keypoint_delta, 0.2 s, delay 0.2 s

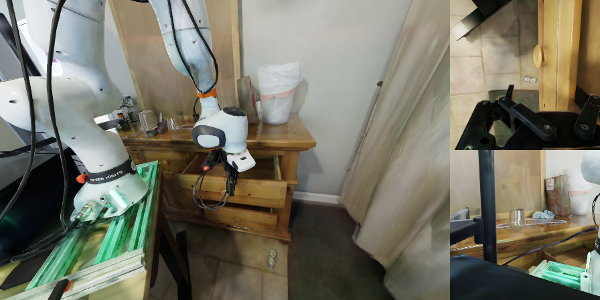R -5 432 478, -6 99 15, 28 -12 95, 87. Camera 299, -5 46 89, 99 10 0

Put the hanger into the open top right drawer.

R501501503500500500500499500
